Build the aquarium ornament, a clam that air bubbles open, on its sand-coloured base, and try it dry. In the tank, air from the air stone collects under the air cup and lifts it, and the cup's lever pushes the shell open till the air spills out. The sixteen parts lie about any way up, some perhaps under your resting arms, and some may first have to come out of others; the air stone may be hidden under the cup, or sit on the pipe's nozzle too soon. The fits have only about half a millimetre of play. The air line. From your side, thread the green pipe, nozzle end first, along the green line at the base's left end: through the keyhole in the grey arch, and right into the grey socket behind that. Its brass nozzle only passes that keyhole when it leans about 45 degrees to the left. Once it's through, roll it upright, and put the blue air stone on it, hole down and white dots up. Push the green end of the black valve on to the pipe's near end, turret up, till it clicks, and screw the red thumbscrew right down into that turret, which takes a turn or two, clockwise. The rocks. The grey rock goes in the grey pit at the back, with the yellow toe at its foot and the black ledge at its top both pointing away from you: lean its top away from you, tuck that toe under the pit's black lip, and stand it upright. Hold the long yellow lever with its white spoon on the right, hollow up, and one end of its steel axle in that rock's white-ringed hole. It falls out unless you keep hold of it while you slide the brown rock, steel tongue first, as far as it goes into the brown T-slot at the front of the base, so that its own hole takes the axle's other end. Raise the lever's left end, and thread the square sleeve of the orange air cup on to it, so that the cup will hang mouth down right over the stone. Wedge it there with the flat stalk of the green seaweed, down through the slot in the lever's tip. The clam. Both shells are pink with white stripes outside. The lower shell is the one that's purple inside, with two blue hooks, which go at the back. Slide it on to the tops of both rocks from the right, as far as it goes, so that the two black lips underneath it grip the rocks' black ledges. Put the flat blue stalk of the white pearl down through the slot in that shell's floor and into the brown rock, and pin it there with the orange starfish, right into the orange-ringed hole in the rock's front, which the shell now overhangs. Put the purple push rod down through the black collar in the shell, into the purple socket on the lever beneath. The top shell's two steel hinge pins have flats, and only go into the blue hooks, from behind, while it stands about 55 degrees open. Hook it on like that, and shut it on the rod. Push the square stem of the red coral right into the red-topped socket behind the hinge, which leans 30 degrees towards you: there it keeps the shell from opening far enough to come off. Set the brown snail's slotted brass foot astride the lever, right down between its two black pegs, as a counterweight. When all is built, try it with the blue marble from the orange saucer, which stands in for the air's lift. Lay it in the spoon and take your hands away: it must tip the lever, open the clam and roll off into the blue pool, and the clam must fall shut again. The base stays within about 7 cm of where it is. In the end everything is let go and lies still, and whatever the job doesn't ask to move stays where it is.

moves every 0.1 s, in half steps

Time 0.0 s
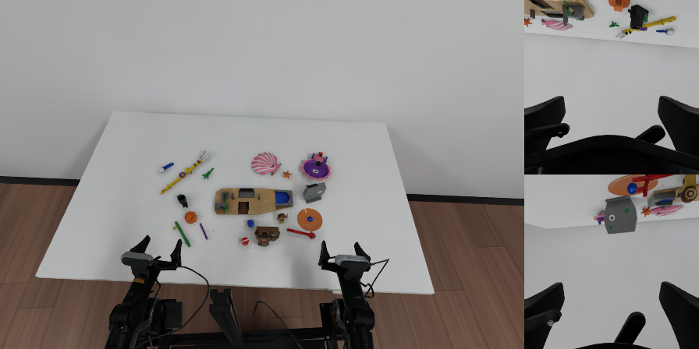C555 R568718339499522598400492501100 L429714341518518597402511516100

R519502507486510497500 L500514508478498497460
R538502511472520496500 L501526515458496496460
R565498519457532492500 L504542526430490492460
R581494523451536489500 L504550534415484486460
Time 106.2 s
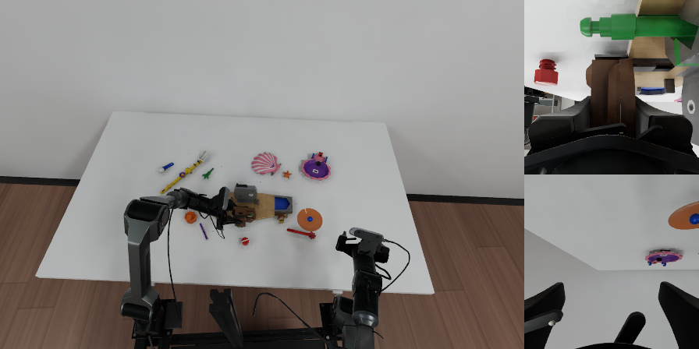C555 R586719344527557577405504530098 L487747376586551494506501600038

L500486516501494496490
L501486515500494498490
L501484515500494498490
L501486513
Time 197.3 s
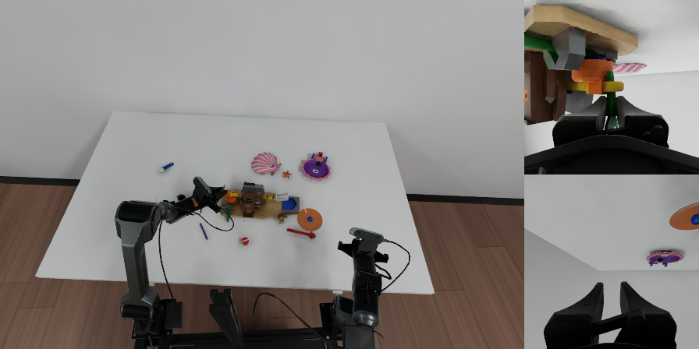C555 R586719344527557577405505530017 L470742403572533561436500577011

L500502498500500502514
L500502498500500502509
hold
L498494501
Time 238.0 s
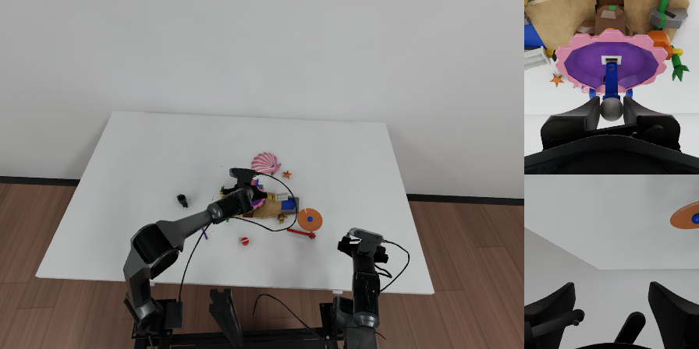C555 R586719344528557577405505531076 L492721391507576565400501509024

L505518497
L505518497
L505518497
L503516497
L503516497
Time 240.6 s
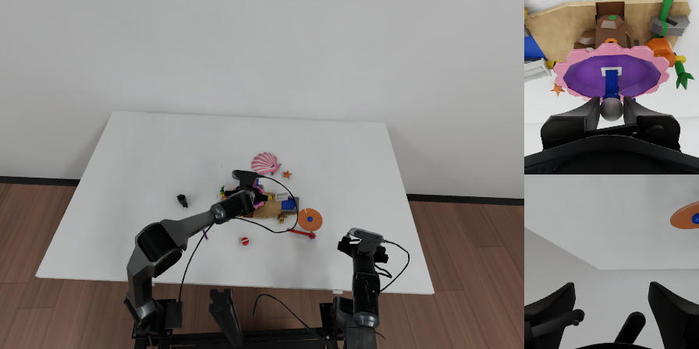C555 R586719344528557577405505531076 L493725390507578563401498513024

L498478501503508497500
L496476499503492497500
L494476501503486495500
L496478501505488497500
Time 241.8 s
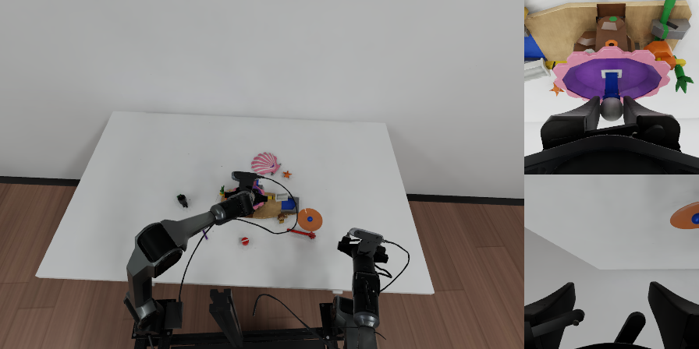C555 R586719344528557577405505531076 L493725390506577563400499510024

L501484504
L499484504
L499486504
L499488504
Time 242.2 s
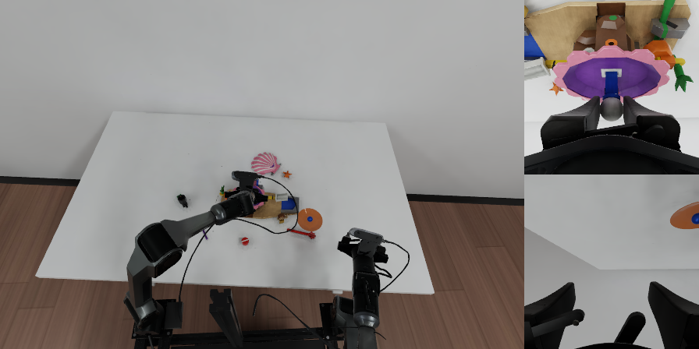C555 R586719344528557577405505531076 L493725390505577564400499509024

L500490502
L500490502
L500490502
L500492502
L500492502
L498496500498494500500
L499498496496488501500
L498502501498500500500
L497504505500514500500
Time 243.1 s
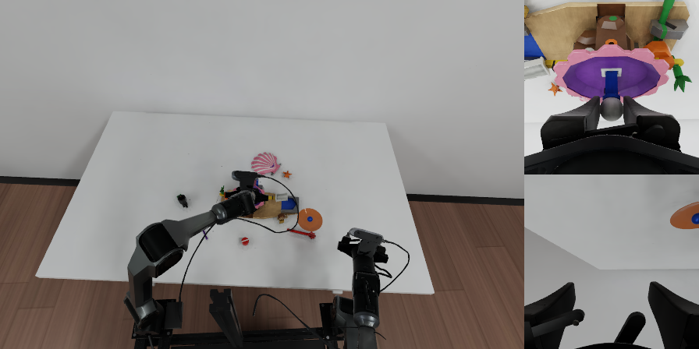C555 R586719344528557577405505531076 L493725390504578563400499507024

L499514504500510500500
L502524499500500500500
L501548496496496501500
L499560498495496503500
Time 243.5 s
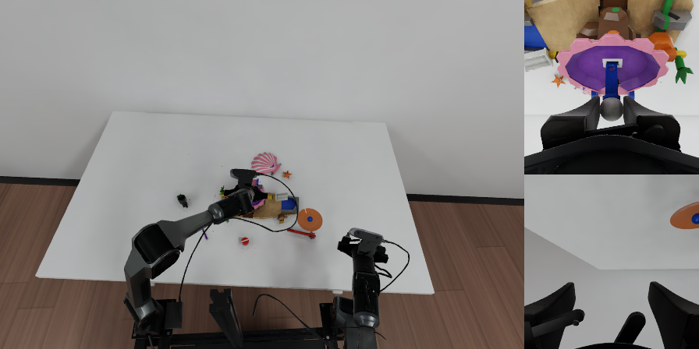C555 R586719344528557577405505531076 L493722391507576565400502508024

L497566497494500507500
L499564496494502507500
L497570495492502508500
L497574495490502508500
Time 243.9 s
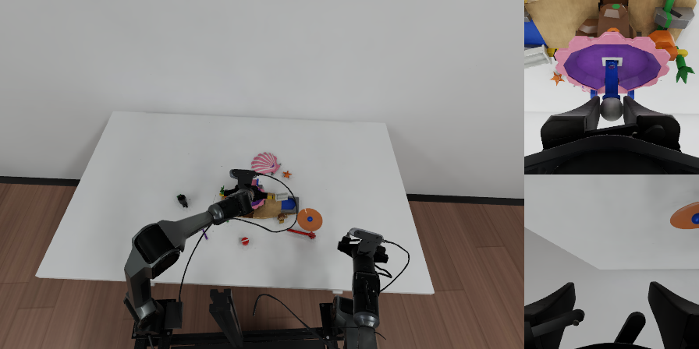C555 R586719344528557577405505531076 L493722391507575566400502508024

L497580493490502508500
L497582493490502508500
L498580491490500508500
L498578489488500507500
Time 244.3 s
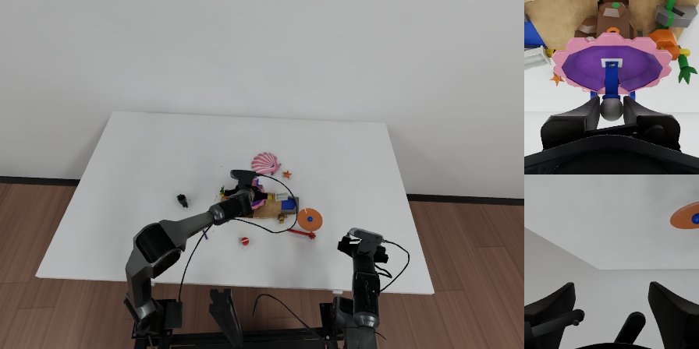C555 R586719344528557577405505531076 L493723392507574567400502509024

L496576489488500507500
L495576488486500507500
L495576486486500507500
L495576486486500507500
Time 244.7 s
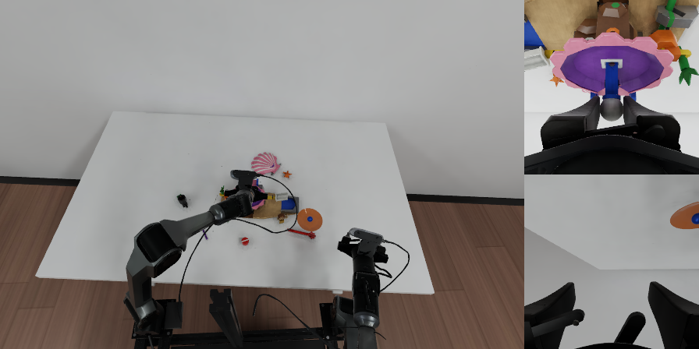C555 R586719344528557577405505531076 L493724393507573567400502509024

L497566487488500507500
L493562486488498505500
L493562484488498505500
L493562484488498507500
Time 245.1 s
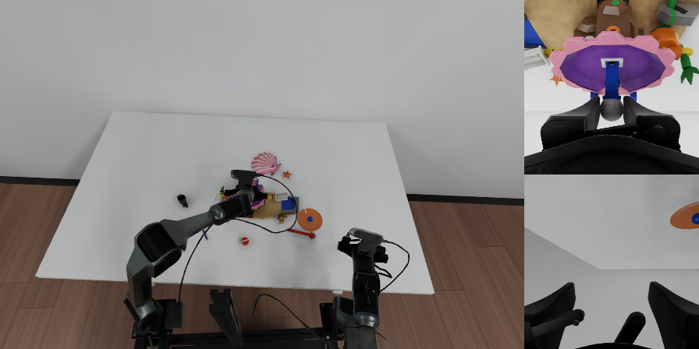C555 R586719344528557577405505531076 L493724393508573568400502509024

L493562484486498507500
L493562484486498507500
L494552482486498507500
L496544481486500507500
L496534481486500507500
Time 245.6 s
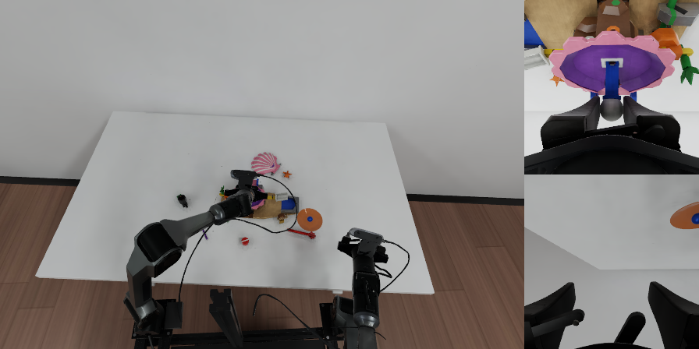C555 R586719344528557577405505531076 L493724393508573568400502510024

L496524481488498507500
L494516480488498507500
L496508481490498508500
L498498483490498506500
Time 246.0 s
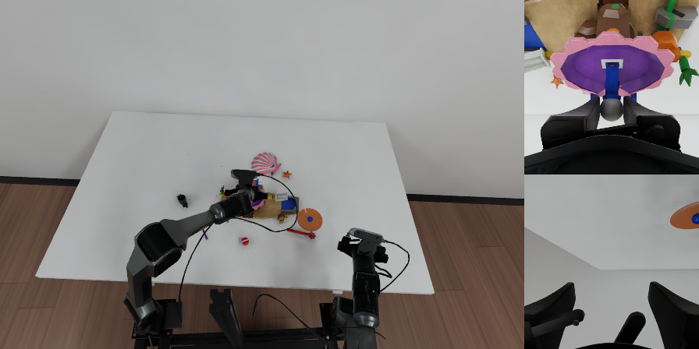C555 R586719344528557577405505531076 L493724392507575566400501509024

L498490483493498504500
L495496488495498505500
L493504494495498503500
L496504491
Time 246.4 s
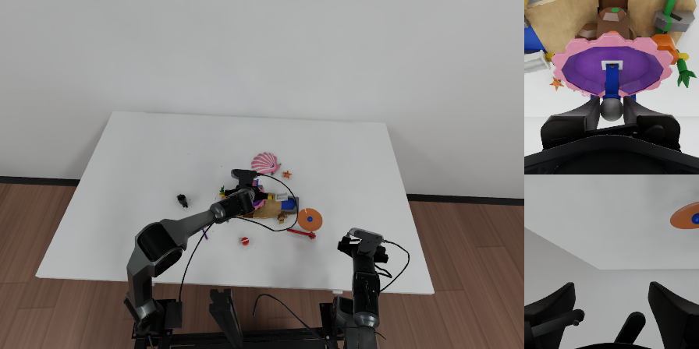C555 R586719344528557577405505531076 L493724392506576564400501509024

L499502485
L496508489
L496514491
L496518493
L494518492
L492518492497498505500
L492518490497498505500
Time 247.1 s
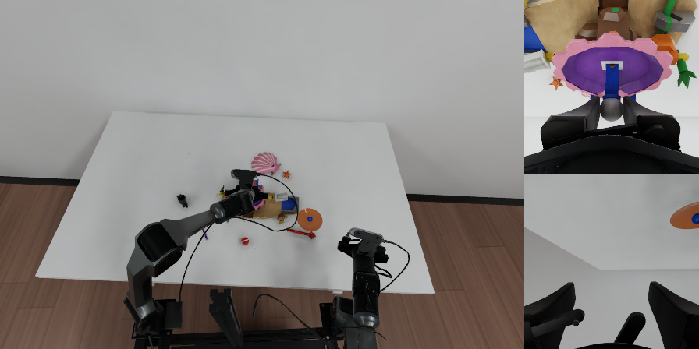C555 R586719344528557577405505531076 L493724392506576565400501508024

L492518490495498505500
L492518490495498505500
L492516490495498505500
L494516490495500505500
L496514491
L496514493
L496512493
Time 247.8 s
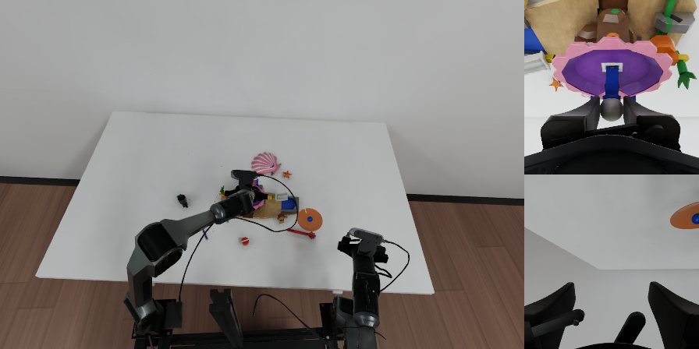C555 R586719344528557577405505531076 L493724391506576565400501508024

L495510495
L497508497
L496504499
L498496501
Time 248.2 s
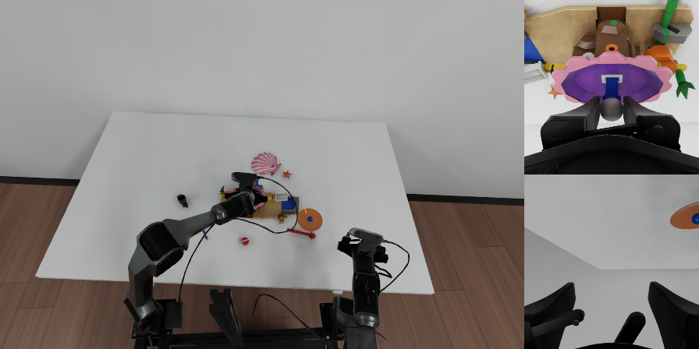C555 R586719344528557577405505531076 L493727390505578562400500508024

L499488504
L501484506
L501484506
L501484506
L501486506
L501486506
L501486506
L501488504
L501488504
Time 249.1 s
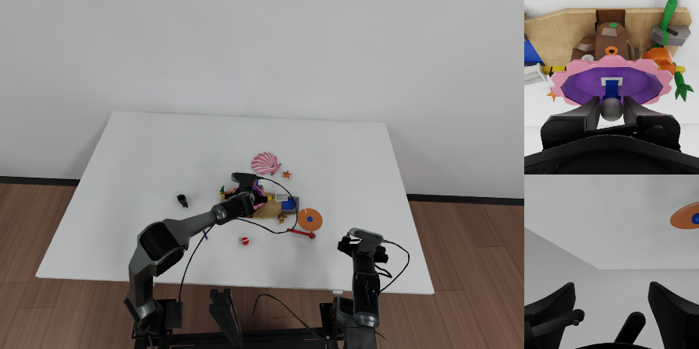C555 R586719344528557577405505531076 L493728390504579562400499508024

L501490504
L501490504
L504500501
L506510499
L506516499
L504516501
L504522499
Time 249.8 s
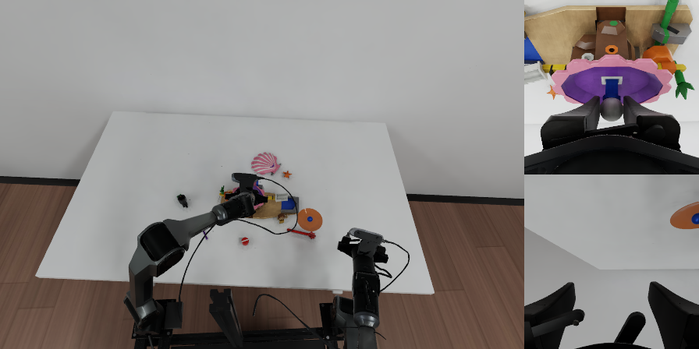C555 R586719343528557577405505531076 L493728390504578563400499507024

L504530499
L502536499
L502540499
L502538499
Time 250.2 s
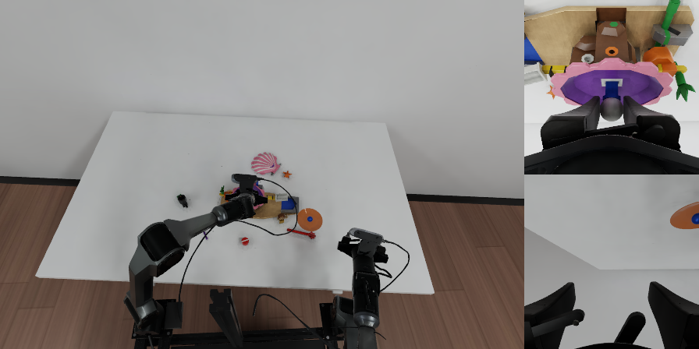C555 R586719343528557577405505531076 L493729390504577564400499507024

L502536499
L502532499
L502530499
L503528497
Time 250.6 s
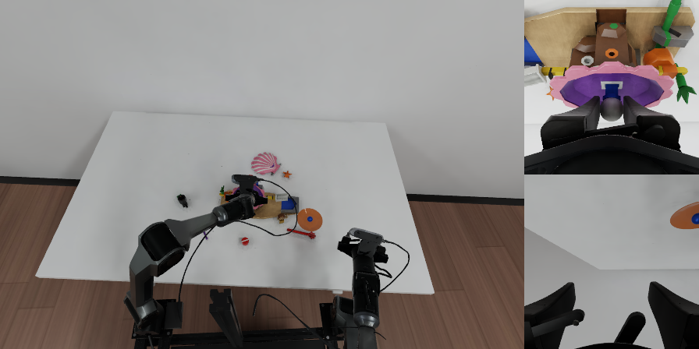C555 R586719343528557577405505531076 L493730390504577564400499507024

L503528497
L502522499
L502512499
L502506499
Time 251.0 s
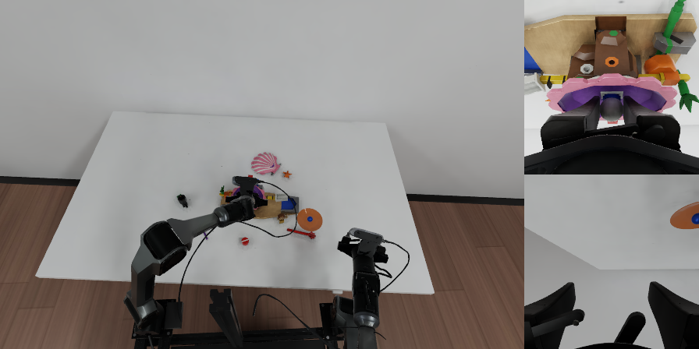C555 R586719343528557577405505531076 L493733390504578563400499508024

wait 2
L500502500
L500506500
L500504500
hold
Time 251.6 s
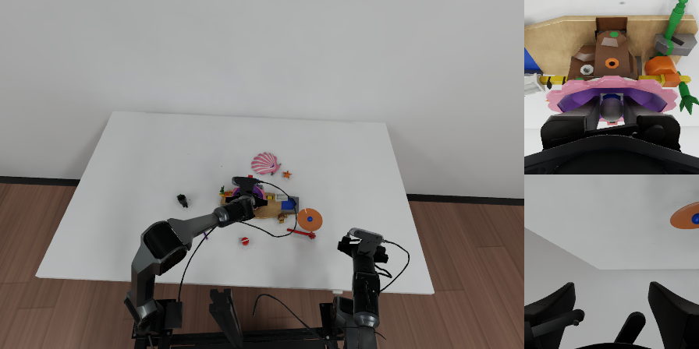C555 R586719343528557577405505531076 L493733390504578563400500508024

hold
hold
hold
L500502500500500500514
L500502500500500500509
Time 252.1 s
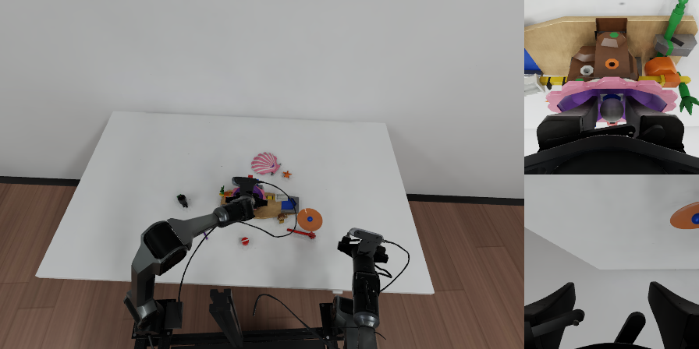C555 R586719343528557577405505531076 L493733390504578563400499508029

hold
hold
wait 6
R484508525490496514495 L496474481
R466516549481492526495 L491452459500502502500
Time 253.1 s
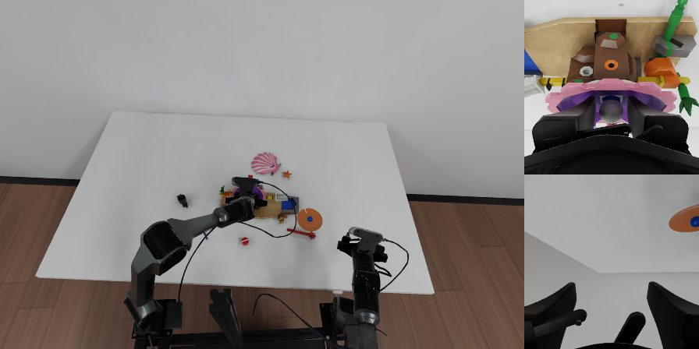C555 R585721345525561575405503530073 L493732389505578563400500508033

R441524583476490542495 L446446442495508503500
R428528606474492551495 L407454431488514505500
R418534622475500556495 L378468426487518503500
R414534630478504557495 L363474429487516501500
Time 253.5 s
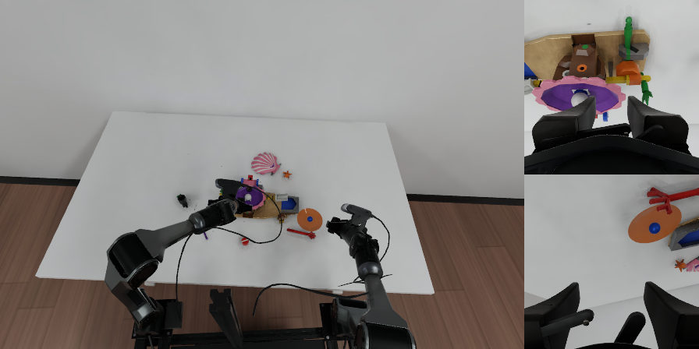C555 R574727361503578563406481528066 L477724379507581559401498514033

R413536636483510554495 L363478429495514497500
R412536638486514552495 L363480427499512494500
R414534640490518549495 L365484427508508492500
R413532642493520548495 L367486428512504491500
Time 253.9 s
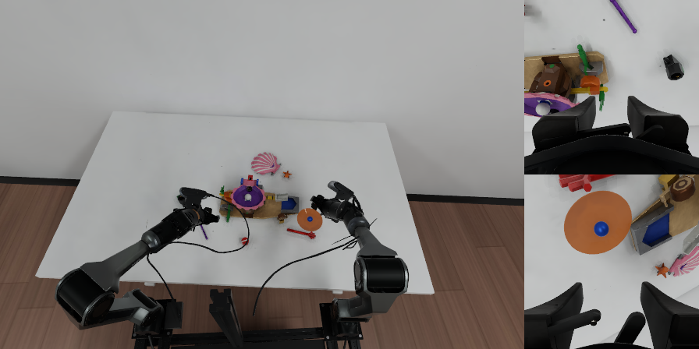C555 R559735383484583554417459538059 L453720367512580559402501518033

R413532642497524547495 L369490430520494492500
R415530644499526547495 L370492430526488494500
R416530640502528546495 L375498436531480499500
R418530639502528546495 L382502441532474503500
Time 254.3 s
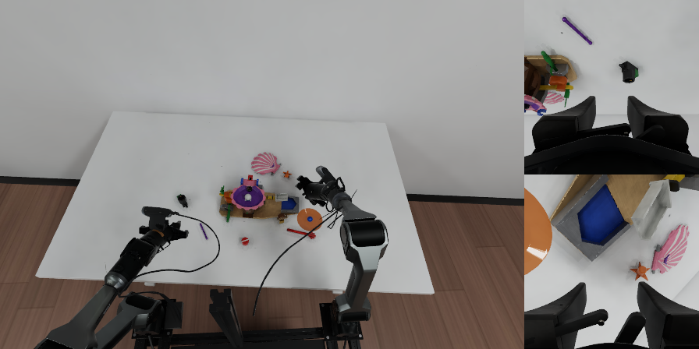C555 R545743406471579554436442550052 L430719355507571570400501509033

R427524625505526540495 L398502451532472505500
R437520612506524536495 L411502459529470507500
R454524584505516524495 L450498476519482505500
R467532562505508514495 L480498491510492500500
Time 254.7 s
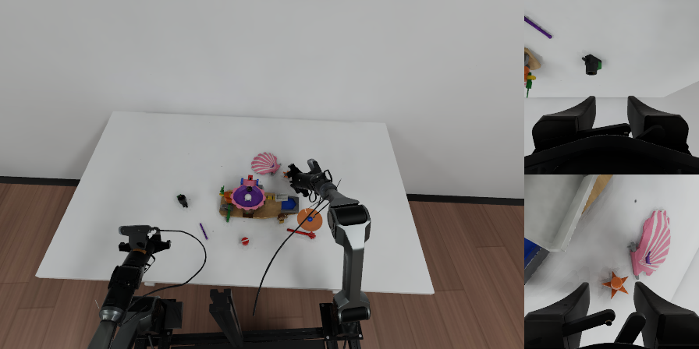C555 R535749421465573558452432556046 L417720349494560580400498494033

R484520535505504505495 L496496499
R493504521505502503495
R497488512506502501495
R499484512506500501495
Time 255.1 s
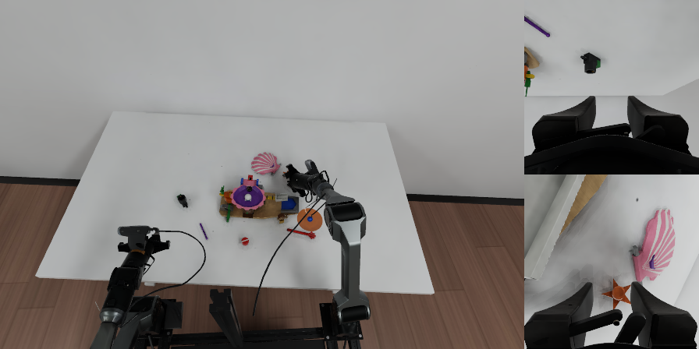C555 R533754424464572559455431557038 L416719349494559580400497494033

R500484510504500499495
R500484508504500499495
R501488506
R499492504
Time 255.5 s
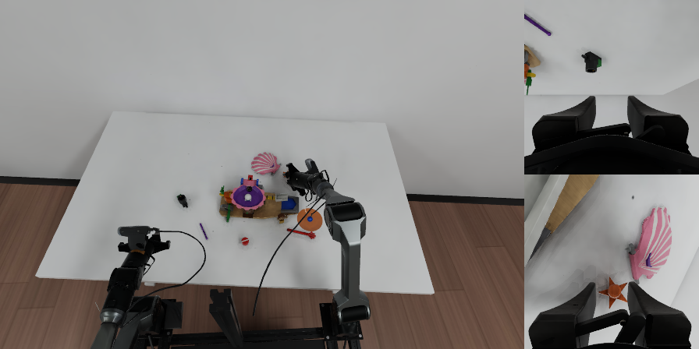C555 R533753425464572560455430556032 L416719349494559581400498494033

R500492502
R500494502
R500496500
R500496500
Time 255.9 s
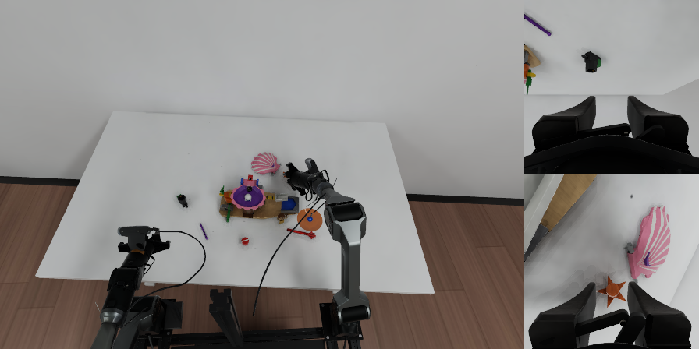C555 R533752426464571560455430556032 L416719349494559581400498494033

hold
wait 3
R495506503
R492512508500498502500
R489516510500496502500
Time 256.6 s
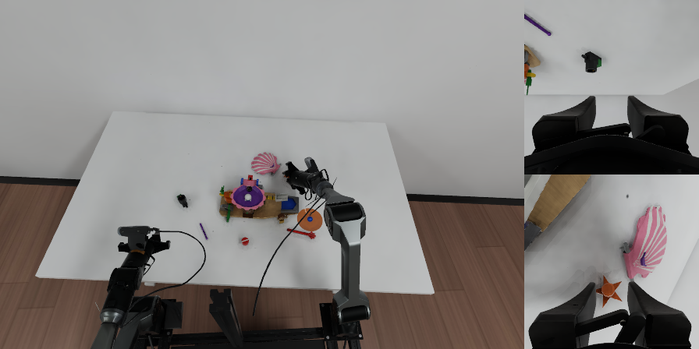C555 R533751427464571561454430555032 L416719349494559581400498494033

R494518507
R493520503
R493520504498496501500
R490522506498494501500
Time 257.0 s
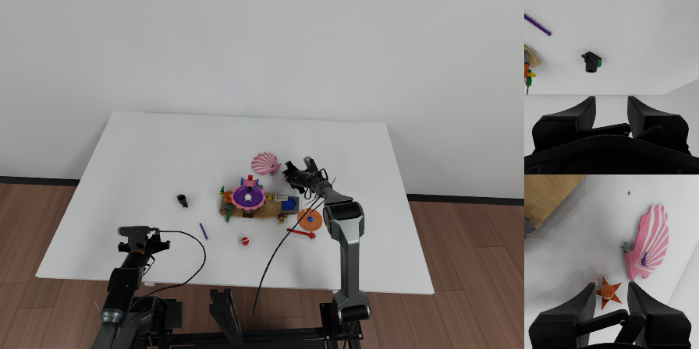C555 R533753428464571561454430554032 L416719349494559581400498494033

R490522506498494501500
R491520502
R493516496
R493512494496496501495
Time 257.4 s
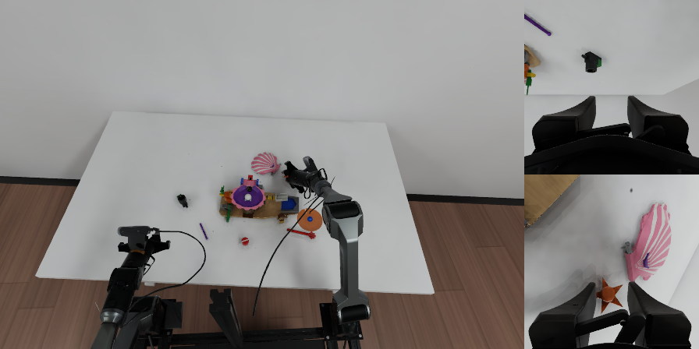C555 R532754430463570561453430553031 L416719349494559581400498494033

R493512494496498501495
R493512494495498503491
R495512495495496503491
R495510495498498501491
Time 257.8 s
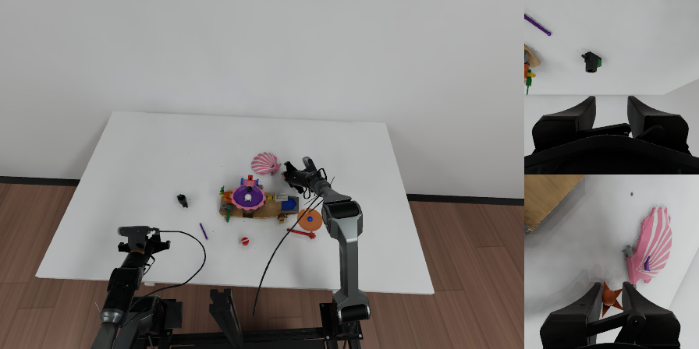C555 R532755429462571559453430554019 L416719349494559581400498494033

R499506498498498501491
R502504499500500500491
R502502499500500500493
R502502499500500500493
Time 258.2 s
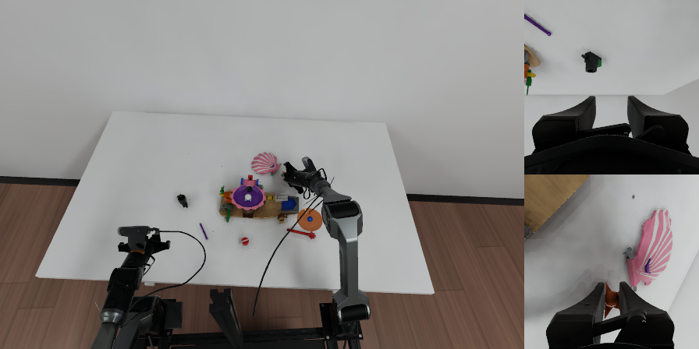C555 R531755429462571559452430553014 L416719349494559581400498494033

R502502499500502500495
R502502499500502500505
hold
hold
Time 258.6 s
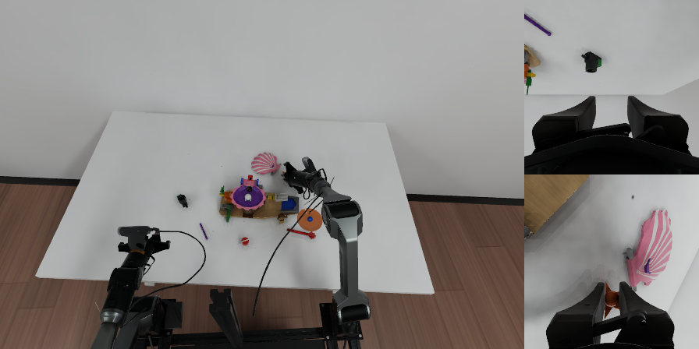C555 R531755429462571559453430553014 L416719349494559581400498494033

hold
hold
R500472492
R499442487500502500500
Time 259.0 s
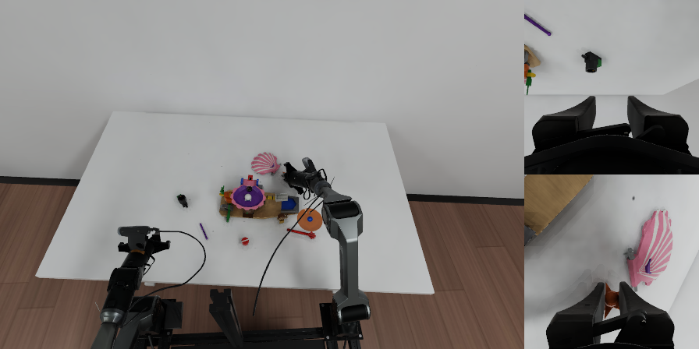C555 R531754428462571559453430554014 L416719349494559581400498494033

R491416453503506495500
R481400424509508490500
R474404391514510485500
R473412379519510482500
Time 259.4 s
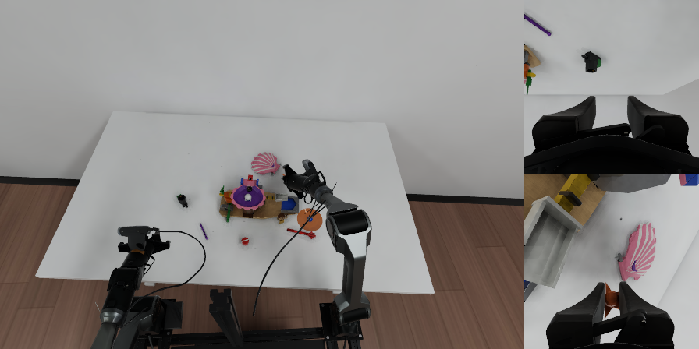C555 R529741413468572561451432555014 L416719349494559581400498494033

R471426372528510484500
R469434371534510485500
R456442374545502492500
R444448378550496497500
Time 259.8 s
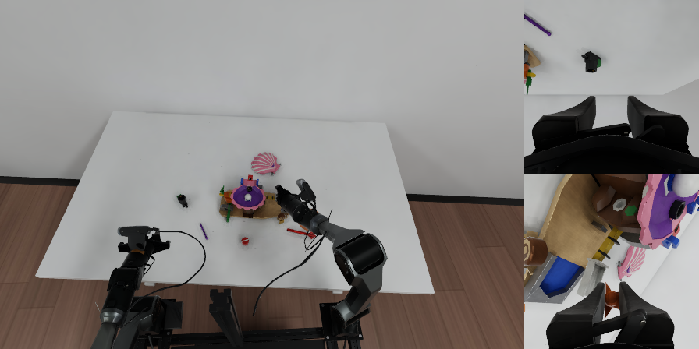C555 R524734392476566571446430547014 L416719349494559581400498494033

R429452385552486508500
R417456388553476512500
R403470397547468519500
R390482402542462524500
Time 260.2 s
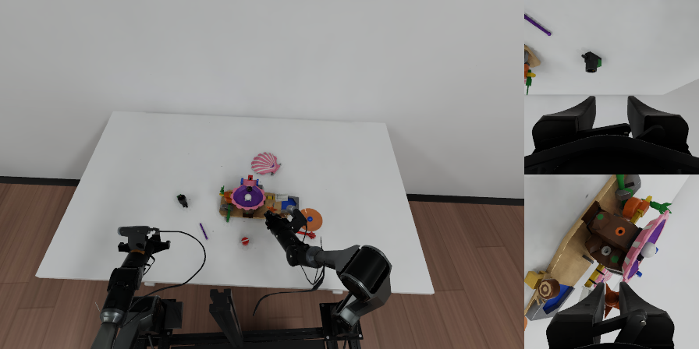C555 R512731371466547582445420523014 L416719349494559581400498494033

R384512436529466523500
R383540464520472519500
R408558507512486511500
R429562539506496508500
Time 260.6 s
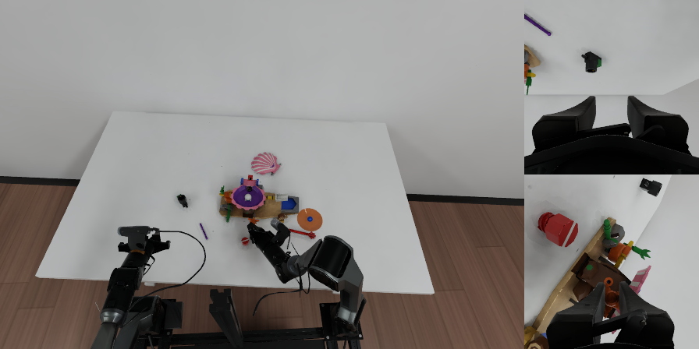C555 R496739363451536580448415506014 L416719349494559581400498494033

R454540555507500506500
R471522561505500505500
R482500543507500506500
R486490523504498507500
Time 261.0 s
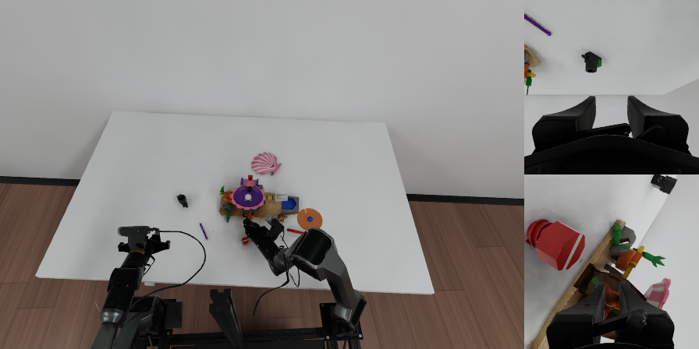C555 R492747372452535580448415506014 L416719349494559581400498494033

R486488509505498505500
R486488507505498505500
R486488505505498505500
R488488505505498505500
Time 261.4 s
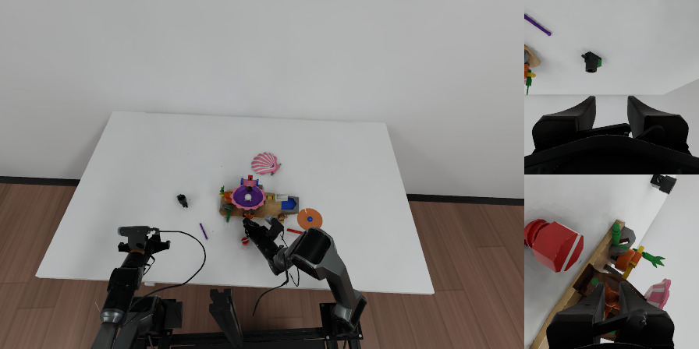C555 R492746372452534580448415506014 L416719349494559581400498494033

R489488504503498505500
R493492503
R495496503
hold
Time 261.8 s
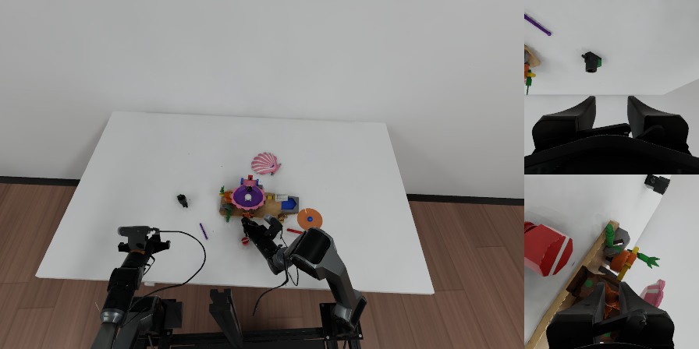C555 R491745372450533580450414504014 L416719349494559581400498494033

hold
hold
hold
R500502500500498500500
R500502500502496500500
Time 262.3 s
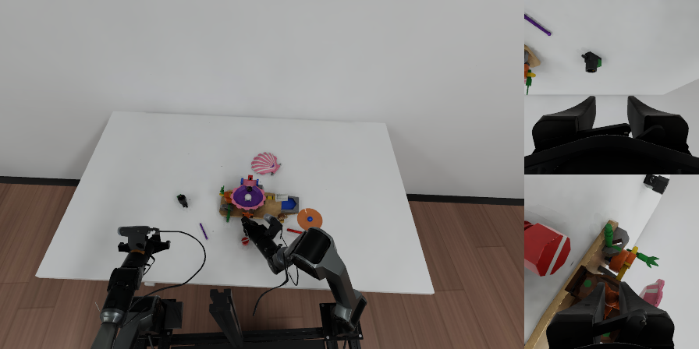C555 R490745373450532580450413504014 L416719349494559581400498494033

R499502506
R502502511
R503502515
R500500516
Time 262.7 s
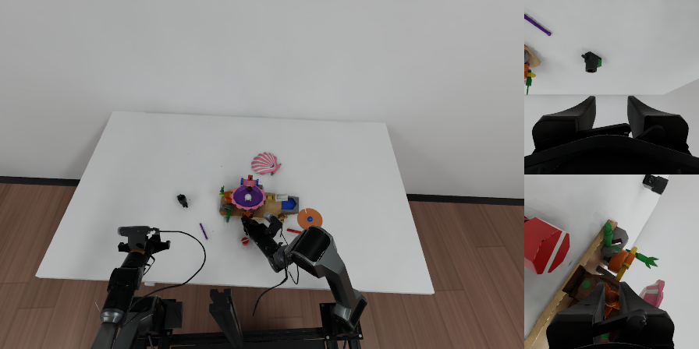C555 R490745374449532580450413502014 L416719349494559581400498494033

R501502513
R502504509
R503502505
R501502502
